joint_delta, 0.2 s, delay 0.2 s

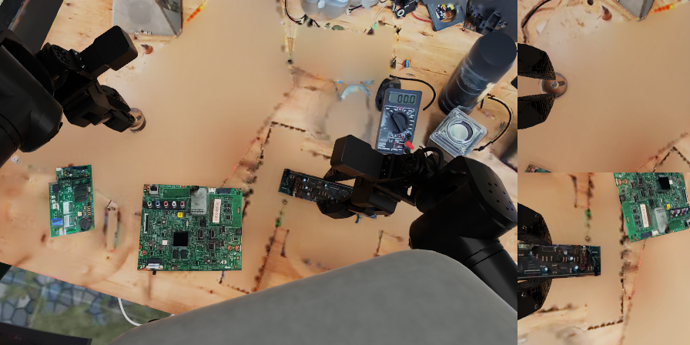R joints -4 -23 27 -93 25 30 57, 378 -111 17, 16 49 -86, 95 -32 0, 40. L joints -50 37 -68 -62 16 35 -45, 525 241 49, 15 -31 -94, -90 -44 0, 17. Camera 149 16 964, 27 -1 -96, -3 -100 0

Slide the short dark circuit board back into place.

R434527512585500476502460 L498503502494502503498499
